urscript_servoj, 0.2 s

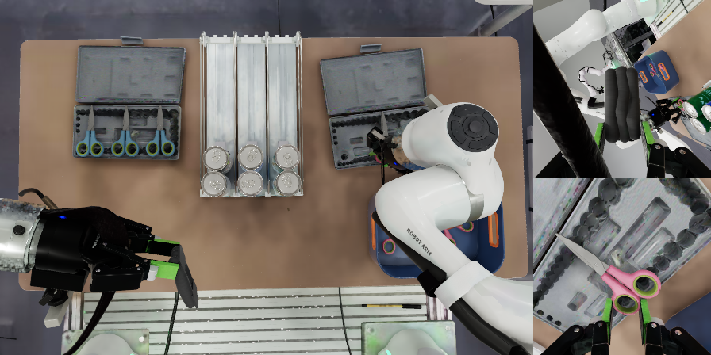R joints -12 6 26 -127 -2 133 59, 522 -285 45, 0 1 -100, -70 -72 -1, 34. L joints -35 -27 24 -139 -64 100 -135, 349 126 337, -22 -93 -28, 45 16 -88, 43. Camera 442 1 856, 5 -3 -100, -1 -100 3
servoj([-0.2051, 0.1131, 0.4456, -2.2215, -0.0351, 2.3263, 1.0241]) # right
rq_move(153) # right
servoj([-0.6028, -0.4709, 0.4230, -2.4311, -1.1119, 1.7490, -2.3488]) # left
rq_move(125) # left

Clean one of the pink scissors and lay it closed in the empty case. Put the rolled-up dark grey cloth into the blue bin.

servoj([-0.2042, 0.1271, 0.4456, -2.2192, -0.0399, 2.3349, 1.0272]) # right
rq_move(108) # right
rq_move(248) # left
